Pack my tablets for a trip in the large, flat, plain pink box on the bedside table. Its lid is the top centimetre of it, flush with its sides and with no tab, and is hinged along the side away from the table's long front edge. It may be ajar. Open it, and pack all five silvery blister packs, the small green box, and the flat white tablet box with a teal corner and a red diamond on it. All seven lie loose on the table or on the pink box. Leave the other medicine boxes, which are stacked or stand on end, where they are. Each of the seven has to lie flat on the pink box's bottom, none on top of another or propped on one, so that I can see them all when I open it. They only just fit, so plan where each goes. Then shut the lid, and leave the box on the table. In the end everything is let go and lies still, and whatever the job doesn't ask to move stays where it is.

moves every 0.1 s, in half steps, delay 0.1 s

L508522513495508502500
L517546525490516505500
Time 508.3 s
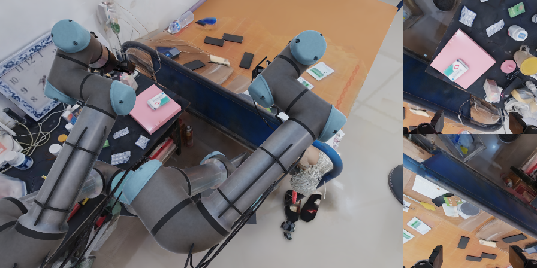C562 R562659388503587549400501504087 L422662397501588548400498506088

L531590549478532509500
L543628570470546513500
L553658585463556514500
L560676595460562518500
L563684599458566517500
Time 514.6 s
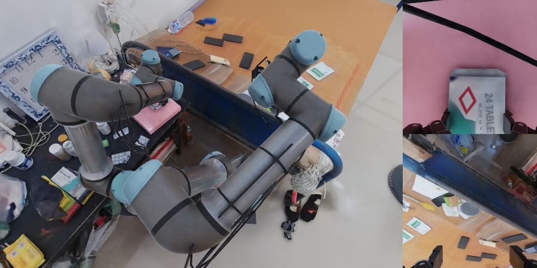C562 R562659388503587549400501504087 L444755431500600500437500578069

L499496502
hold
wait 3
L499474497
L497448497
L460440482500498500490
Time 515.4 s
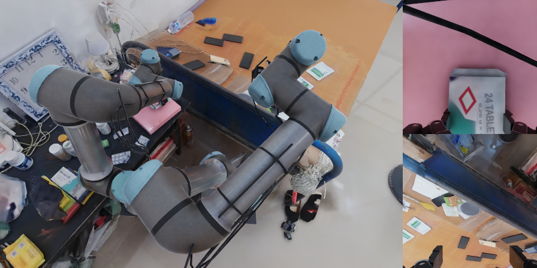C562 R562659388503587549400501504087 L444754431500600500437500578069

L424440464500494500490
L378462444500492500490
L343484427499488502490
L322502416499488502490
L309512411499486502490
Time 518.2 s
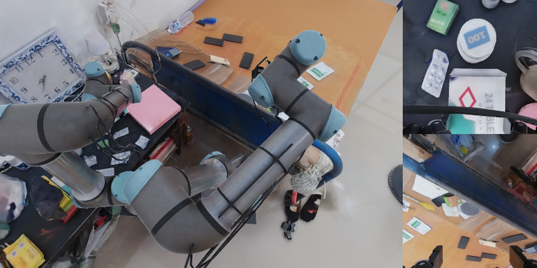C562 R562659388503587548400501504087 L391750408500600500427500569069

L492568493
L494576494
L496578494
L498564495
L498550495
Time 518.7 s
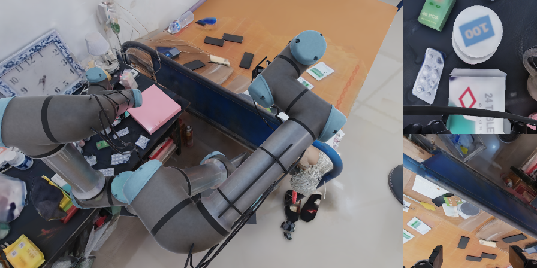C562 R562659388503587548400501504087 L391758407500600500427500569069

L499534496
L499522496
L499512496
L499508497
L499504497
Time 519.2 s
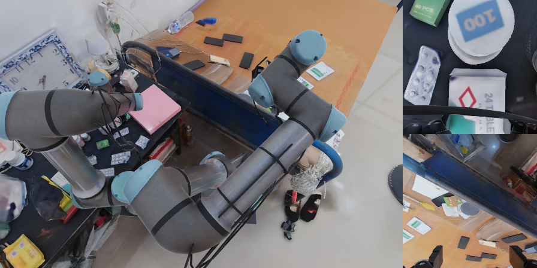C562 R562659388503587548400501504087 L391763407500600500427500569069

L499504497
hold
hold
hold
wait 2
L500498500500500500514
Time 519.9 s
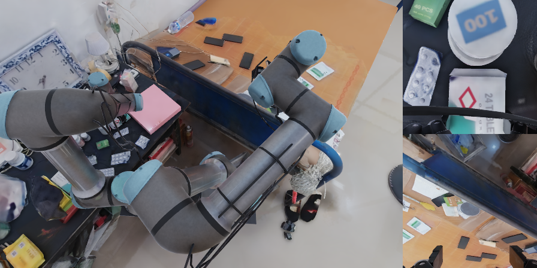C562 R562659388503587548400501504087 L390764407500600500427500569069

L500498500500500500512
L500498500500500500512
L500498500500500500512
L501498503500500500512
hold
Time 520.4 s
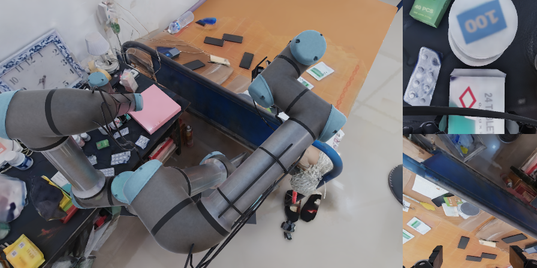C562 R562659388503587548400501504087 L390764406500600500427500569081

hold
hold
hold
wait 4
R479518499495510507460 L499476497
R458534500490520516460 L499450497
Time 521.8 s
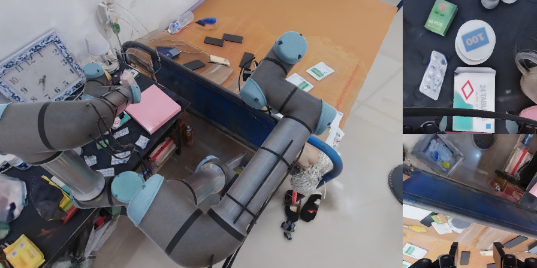C562 R546672388495593538406483529048 L391746408500600500427500568081

R328640494457582561460 L516418540500444500507
R325642495457584561460 L516452544500418500500
R324642495457584561471 L517476548500402500500
R324642495457584561485 L519494555500392500500
R324642495456582563492 L521508560500388500500
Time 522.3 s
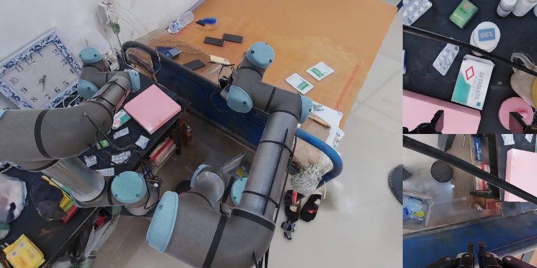C562 R523691388480595524432469566006 L393737414500600500410500544088

R324640495456582563500 L523518566500388500500
R324640495456582563500 L527524569500386500500
R322640494456582563500 L528528571500386500500
R322640494456582563500 L527530573500386500500
R322638494456582563499 L527532573500386500500
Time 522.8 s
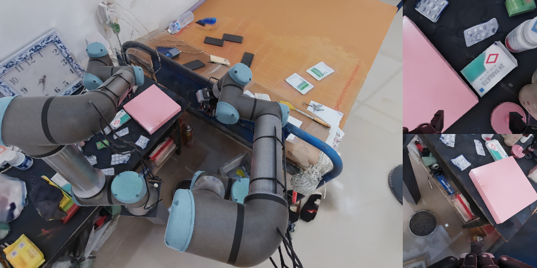C562 R497712388458589517478471593001 L396739423500600500401500486088

R324638495456582563499 L527532573500386500500
R329636492456582563499 L523530566500402500500
R331636491456580563499 L520526556500416500500
R346632490460572558499 L514518539500442500500
R358628488465566551499 L508512524500464500500
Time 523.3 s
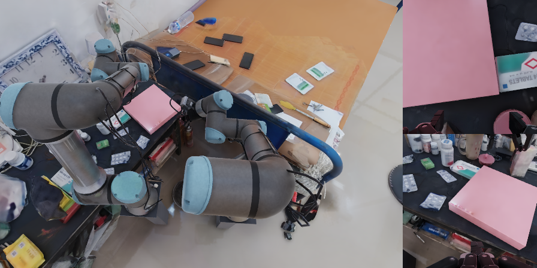C562 R471733389439576522526493596001 L400743434500600500423500437088

R382610486470554542499 L504506512500480500500
R403596487475544536499 L502504507500490500500
R430570488482532526499
R457544489490520518499
R477524492495510509499
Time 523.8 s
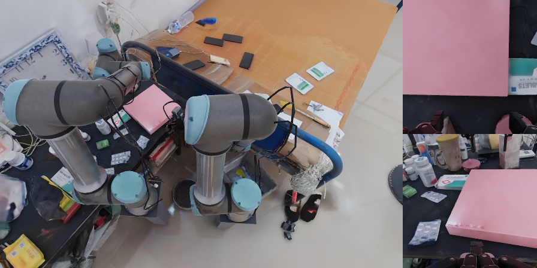C562 R455748389431566530550514585001 L401744436500600500431500428088

R489512494496504505499
R495506496
R497504497
hold
hold
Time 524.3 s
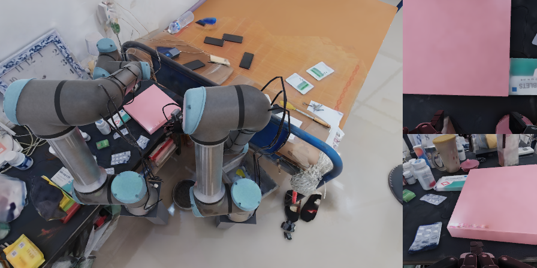C562 R452751388430564531553518583001 L401745436500600500431500427088

hold
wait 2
R499502504 L501510498
R495506509 L501522498
R488512515 L503546499
R482520521 L503570499
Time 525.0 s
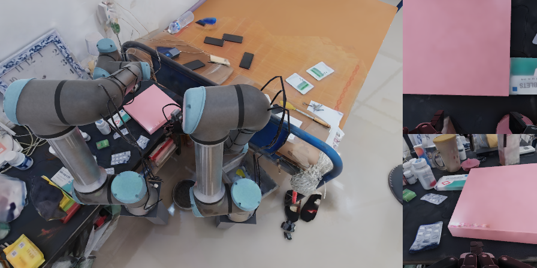C562 R452751388430564530552518583001 L401746436500600500431500428088

R479526524 L504582499
R475528527 L504588499
R479526524 L505582498
R481524523 L506576496
R488516517 L505560493
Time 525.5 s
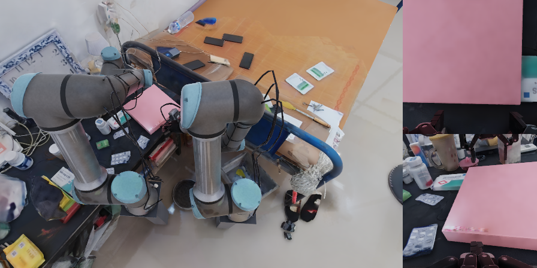C562 R449755391430564530552518583001 L401758436500600500431500428088

R492510512 L505548493
R495506507 L504532495
R498504506 L501520496
R499502504 L501512496
L501506498
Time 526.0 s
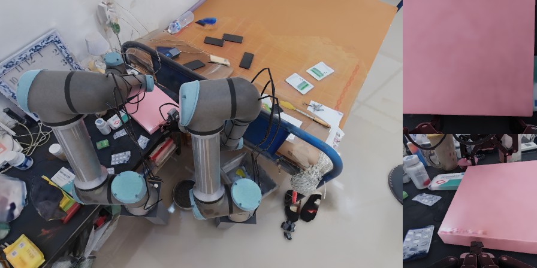C562 R448756392430564530552518583001 L402763436500600500431500428088

L501504498
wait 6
R500500500
R499500502
R496500505
R494500506
R493500508
R494500506
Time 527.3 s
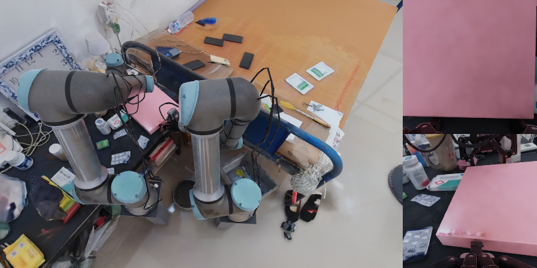C562 R447756393430564530552518583001 L402764435500600500431500428088

R494502504
R497502503
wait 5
R499500502
R497500501
R497500503
hold
hold
hold
hold
R499492502
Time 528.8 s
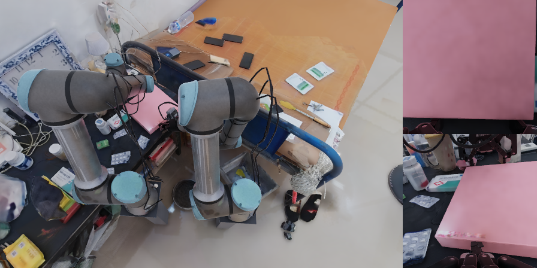C562 R446757394430564530552518583001 L402764436500600500431500428088

R497486501
R497472501
R497458503
R494448504
R494442506
R494448506
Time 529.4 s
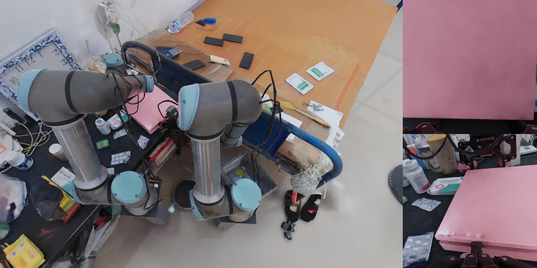C562 R446752394430565530553518583001 L401764436500600500431500428088

R494452506 L504500499
R494466504 L505500498
R494476504 L505500498
R497486503 L505500498
R497490503 L505500498
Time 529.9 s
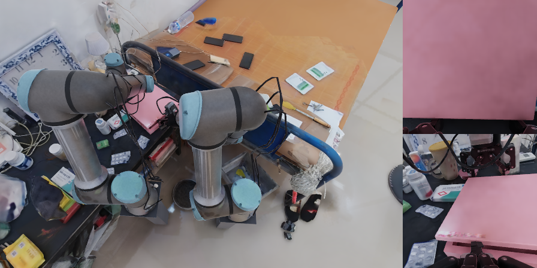C562 R446747394430565530553518583001 L401764436499600500431500428088

R497492503 L505500498
R497494501 L505500498
R497494501 L505500498
R497496501 L505500498
R497496501 L505500498
R497496501 L505500498
R497496501 L505500498
R497496501 L505500498
R497496501 L505500498
R497496501 L505500498
R497496501 L505500498
R497496501 L504500499
R500496500 L503500499
R501496498 L502500501
R503496497 L499500504
R504496495 L498500506
R506496494 L495502507
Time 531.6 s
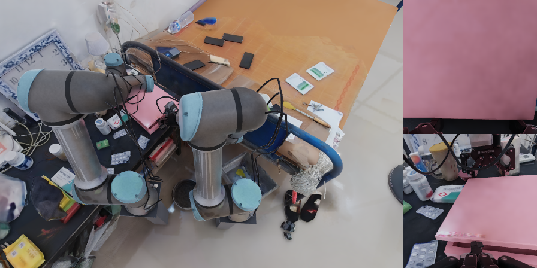C562 R446746394430565530552518583001 L401764436500600500431500428088

R506498494 L490464503
R506498496 L485426499
R503500497 L484382486
L483348477
L484330460
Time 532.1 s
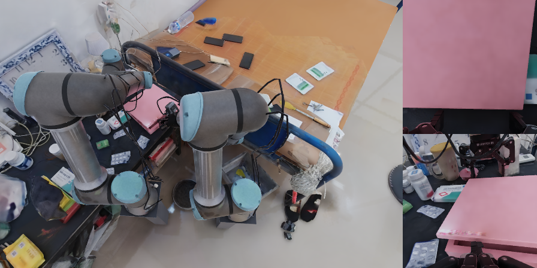C562 R447746394430565530552518583001 L400754435500600499431500428088

L485320448
R501510498 L483346416
R503522497 L481372387
R497534501 L478414352
R493542508 L476450324
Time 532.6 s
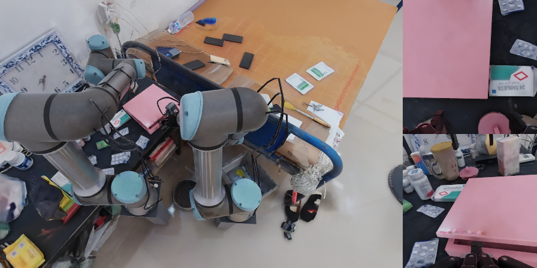C562 R447748394430564530552518583001 L397731424500600500431500428088

R483530517 L475474307
R474516527 L474490298
R470478530 L478498318
R470446530 L480500342
R471422528 L490512371500486500490
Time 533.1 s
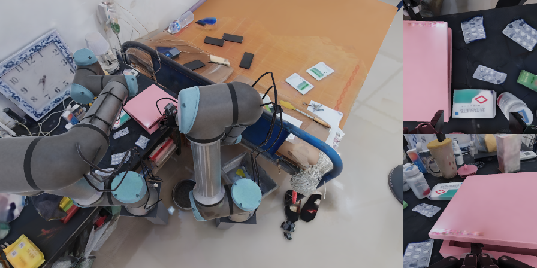C562 R444750396430564530552518583001 L394728396500600500431500428088

R472406526 L500524394500474500490
R465386534 L512544388500446500490
R456370542 L521562376500424500490
R444362556 L528576361500406500500
R434358568 L531584352500396500500
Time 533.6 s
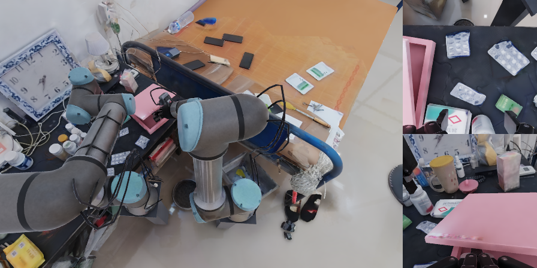C562 R439736401430564530552518583001 L394732380500600500446500416078

R426364584 L533590346500390500500
R419370596 L535592343500388500500
R414384612 L530582362500400500500
R408394620 L525570382500414500500
R404416632 L517550417500440500500
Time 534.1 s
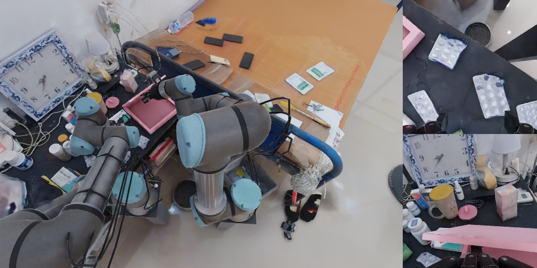C562 R427715416430564530552518583001 L400746355500600500503500400078

R401430637 L510532448500464500500
R398452638 L506518472500480500500
R397468640 L503510486500490500500
R406486628 L500504494
R414500616 L501502496
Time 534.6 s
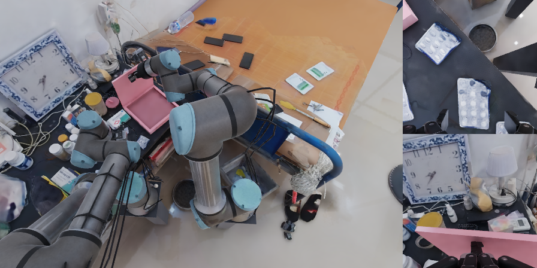C562 R412706436430564530552518583001 L401750349500600500519500402078

R431506592
R444510575
R486504546
R524500523
R584490502
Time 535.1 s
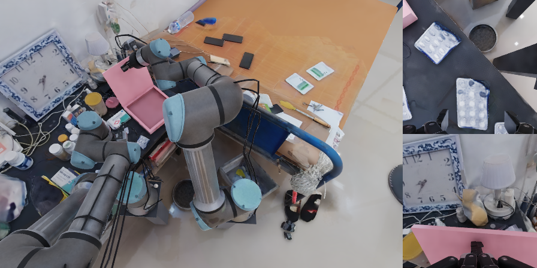C562 R405707448430564530552518583001 L401750349500600500520500402078

R631482489
R668476475
R690474468
R702474457
R705476450
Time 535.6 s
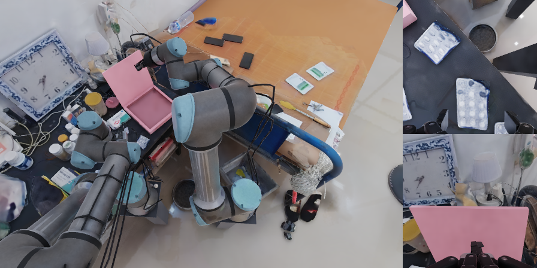C562 R424704446430565530552518583001 L401750349500600500519500402078

R702480440
R695482434
R692486426
R689488421
R690490414
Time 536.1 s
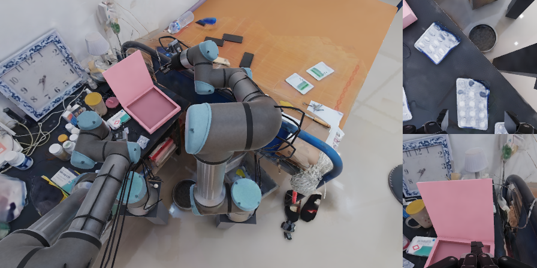C562 R458701436430565530552518583001 L401750349500600500519500402078

R689492410
R690492408
R690494406
R690494406
R688494406
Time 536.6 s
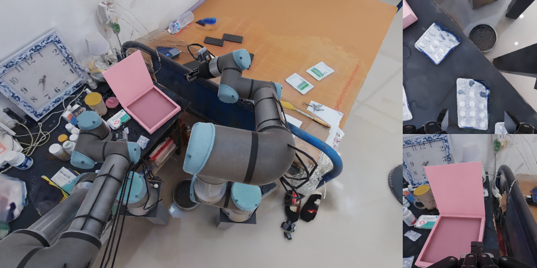C562 R487700423430565530552518583001 L401750349500600500519500402078

R688492406
R688492406
R664492416
R640494429
R595494449
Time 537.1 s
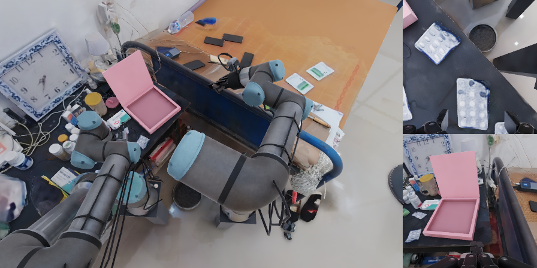C562 R515699410430565530552518583001 L401750349500600500519500402078

R560494468
R532496482
R515496493
R508498496
R503498499
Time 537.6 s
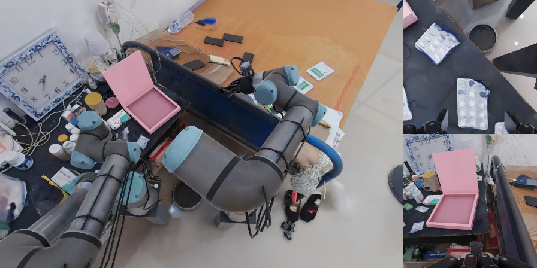C562 R522698406430564530552518583001 L401750349500600500519500402078

hold
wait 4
L499512502
L499526502
L499552504
L499572504
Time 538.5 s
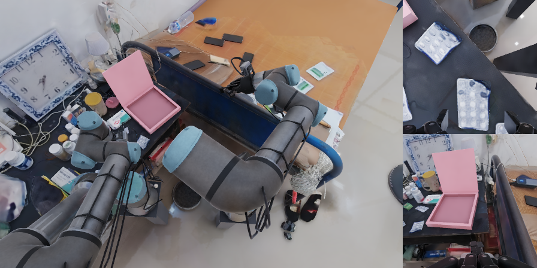C562 R522698406430564530552518583001 L401751349500600500519500402078

L497576501
L497574501
L498558499
L500542500
L501526498
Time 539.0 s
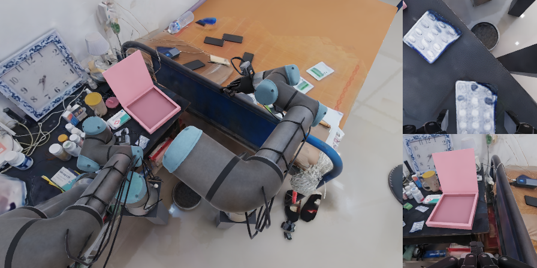C562 R522698406430564530552518583001 L401762350500600500519500402078

L501516498
L501508498
L500504500
hold
hold
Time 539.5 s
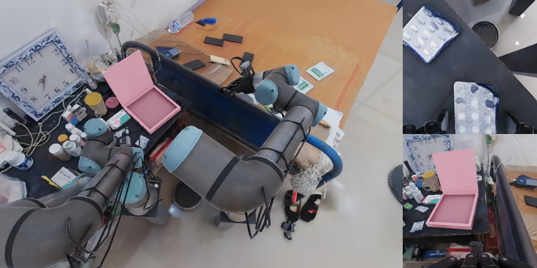C562 R522698406430564530552518583001 L401764350500600500519500402078

hold
hold
hold
L500500500500500500460
L500500500500500500460
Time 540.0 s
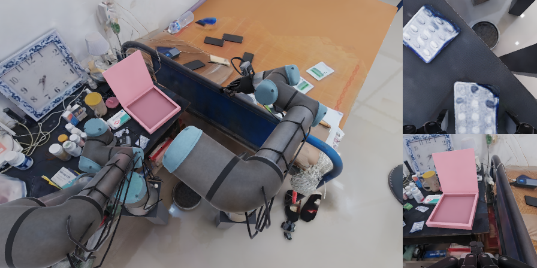C562 R522698406430564530552518583001 L401764350500600500519500402078

L500498500500500500460
hold
L500498500500500500460
L501498498500500500460
L500498500500500500460
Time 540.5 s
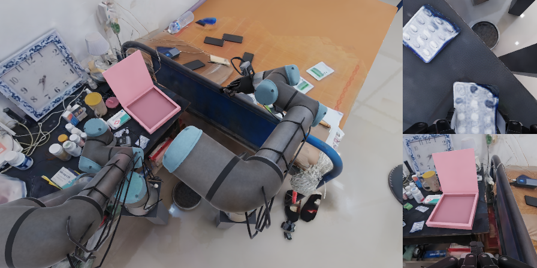C562 R522698406430564530552518583001 L401764349500600500519500402060

L500498500500500500460
hold
hold
L499476502
L499450502
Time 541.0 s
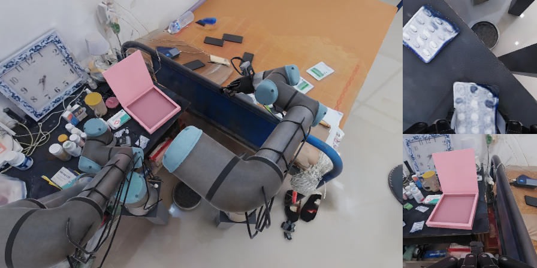C562 R522698406430564530552518583001 L401763349500600500519500402060

L516428527502508501490
L531412551504516499490
L553426589511532498490
L572444621514544496490
L588466646517554495490
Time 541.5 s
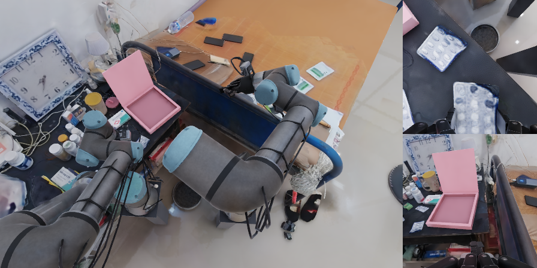C562 R522698406430564530552518583001 L405753357501600502511502401060

L599482664519560494490
L605492675519562494490
L610498681521564495490
L611500684521566495490
L613500684521566495490
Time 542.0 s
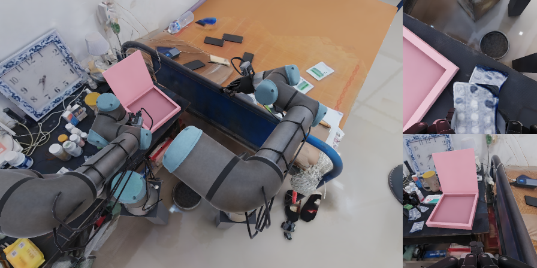C562 R522698406430564530552518583001 L418750380505599510483511402060

L613502684522566493490
L613502684520566492490
L612502686520566492490
L612502686519566494490
L597502662518558496490
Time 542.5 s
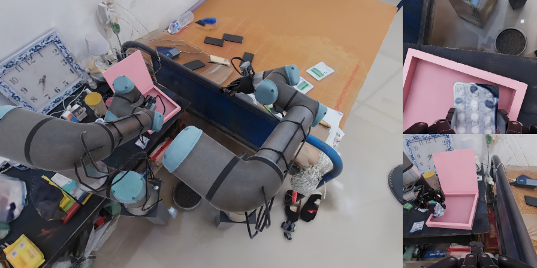C562 R522698406430564530552518583001 L435750408514597518452522415060

L585502638517550495490
L558504595511534498490
L536504560507522498490
L520504533503512499490
L511502517
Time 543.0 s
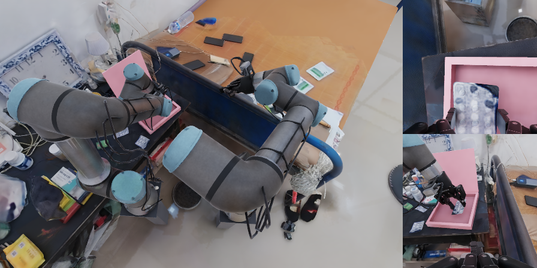C562 R522698406430564530552518583001 L446750426520596521434529431060

L506502506
hold
hold
hold
hold
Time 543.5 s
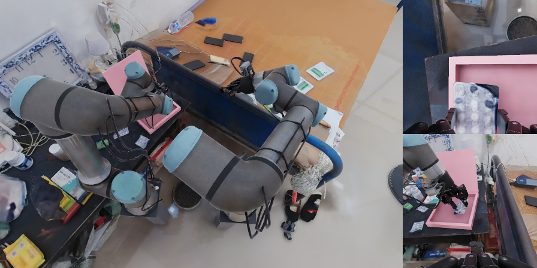C562 R522698406430564530552518583001 L447750428521596521433529432060

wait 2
L506506496
L512514491
L524528487
L531542485
L529548491
L525552496
L517544500
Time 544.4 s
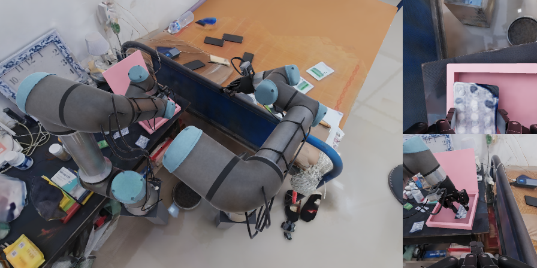C562 R522698406430564530552518583001 L451755426521596521433529432060

L510534501
L506522502
L502514501
L500508500
L500504500
